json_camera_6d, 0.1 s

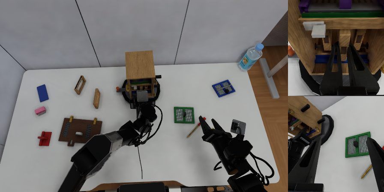R 240 92 729, -23 -70 68, 83 22 51, 66. L -12 -26 879, -8 -80 59, 100 -7 3, 12. Camera 879, -1 -42 -91
{"right": {"position": [0.240, 0.092, 0.729], "rotation": [0.511, -0.679, -0.528, 0.828, 0.224, 0.513], "gripper": 0.066}, "left": {"position": [-0.012, -0.026, 0.879], "rotation": [-0.019, -0.592, -0.806, 0.997, -0.073, 0.030], "gripper": 0.012}}

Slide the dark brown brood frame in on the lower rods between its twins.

{"right": {"position": [0.240, 0.092, 0.729], "rotation": [0.511, -0.679, -0.528, 0.828, 0.223, 0.514], "gripper": 0.067}, "left": {"position": [-0.011, -0.031, 0.881], "rotation": [-0.020, -0.591, -0.806, 0.997, -0.072, 0.028], "gripper": 0.000}}
